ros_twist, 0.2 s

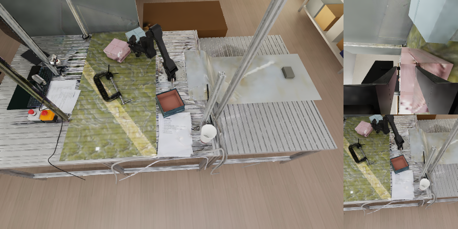R 356 -292 96, 87 -49 -10, -13 -3 -99, 32. Camera 2 865 1084, 0 -45 -89, -100 0 0

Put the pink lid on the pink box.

twist: {linear: {x: -0.027, y: 0.013, z: 0.001}, angular: {x: 0.00, y: 0.00, z: 0.00}}
gripper: {position: 0.032}
